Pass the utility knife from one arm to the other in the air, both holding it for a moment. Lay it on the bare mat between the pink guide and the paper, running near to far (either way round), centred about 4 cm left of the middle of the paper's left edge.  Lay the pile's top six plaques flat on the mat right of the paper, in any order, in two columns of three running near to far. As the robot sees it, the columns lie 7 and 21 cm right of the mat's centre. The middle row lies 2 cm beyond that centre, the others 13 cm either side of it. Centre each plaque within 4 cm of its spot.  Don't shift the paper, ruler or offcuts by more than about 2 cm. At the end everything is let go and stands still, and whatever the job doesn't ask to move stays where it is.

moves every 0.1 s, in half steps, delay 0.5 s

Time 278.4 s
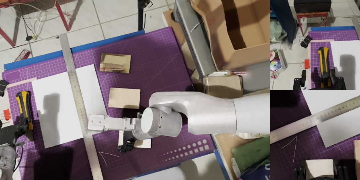C573 R491738287460591503507500600065e594660286 L409721295478564573596501528058e439710177

R502474504
R500478502
R500490502
Re500484504
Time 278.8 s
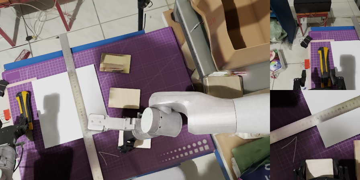C573 R491738287459591503507500600068e594659286 L409721295478564573596501528058e439710177

Re500484504
hold
hold
hold
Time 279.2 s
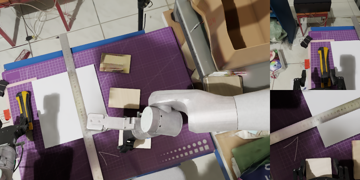C573 R491735287460592503506500600069e594656288 L409721295478564573596501528058e439710177

hold
hold
hold
hold
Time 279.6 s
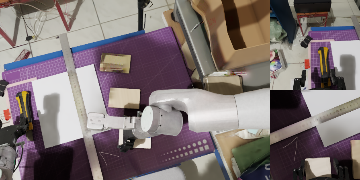C573 R491735288460591503506499600069e594655288 L409721295478564573596501528058e439710177

hold
R502498502e504498498
R509494513e512492497
R517486526502500504500e523484494
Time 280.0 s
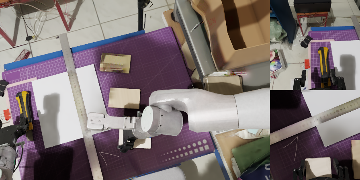C573 R491735288460591503507500600069e594654288 L409721295478564573596501528058e439710177

R526478541e533476490
R537470550502502504500e542470484
R544462557502500504500e548466481
R555456564504500504500e553462474
R563450563e558462468
R574448560504500502500e558462462
R578446555504498502500e559464456
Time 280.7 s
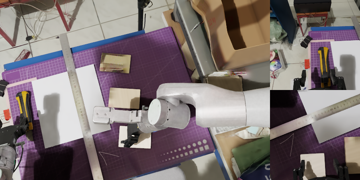C573 R494732292457590502506500600069e599651287 L409721295478564573596501528058e439710177

R585446550504498500500e556466452
R588448540502498498500e552470449
R591450532502498496500e548476449
R588454524502500496500e544482448
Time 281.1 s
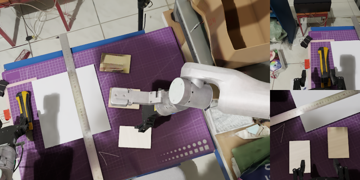C573 R505723302455589502503500600069e609644281 L409721295478564573596501528058e439710177

R581458515500500496500e537486452
R573464510498500496500e531490457
R562470507500502496500e524492464
R546478505500502496500e517494472
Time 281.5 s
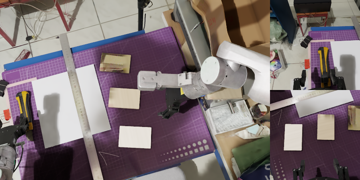C573 R522713309455589501499499600069e619637272 L409721295478564573596501528058e439710177

R526488501e510498485
R512494503e505500492
R504498502
R502498502
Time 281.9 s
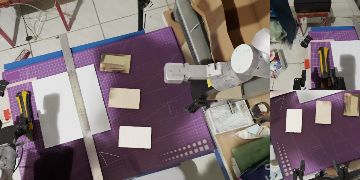C573 R538706311458591499498500600069e626635264 L409721295478564573596501528058e439710177

hold
hold
R526504517e505504490
R580514541500496502500e515508475
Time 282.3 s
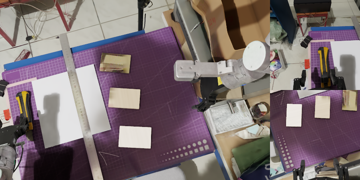C573 R542703311460591499498500600069e629634260 L409721295478564573596501528058e439710177

R600520543e517508470
R564514525e510504481
R518506504
hold
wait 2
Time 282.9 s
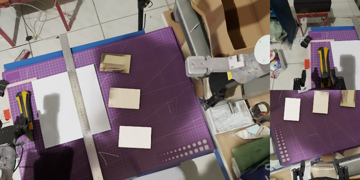C573 R551704316459591498495499600069e630635258 L409721295478564573596501528058e439710177

R500510498e498500502
R500524500e498502504
R500526500500500498500e498504504
R500516498e498502504
R498504500
hold
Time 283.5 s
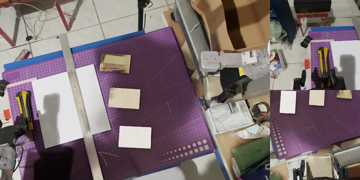C573 R556706318459591499496500600069e631635256 L409721295478564573596501528058e439710177

hold
hold
hold
hold
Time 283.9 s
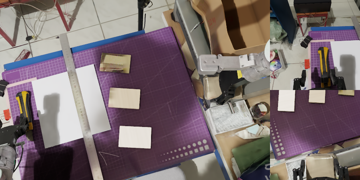C573 R557710318460591499497500600069e631636256 L409721295478564573596501528058e439710177

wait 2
R500500500500500500484
R500500500500500500484
R500500500500500500488
R500500500500500500489
R500488500500500500489
R500476500
